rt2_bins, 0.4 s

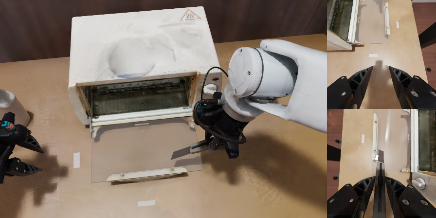R 451 -123 116, -2 24 -97, 100 2 -2, 23. L 453 276 114, 0 -41 -91, -100 0 0, 43. Camera 176 18 745, 51 -6 -86, -11 -99 0

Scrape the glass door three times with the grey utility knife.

0 128 87 123 127 128 129 255 128 128 128 128 128 128 128
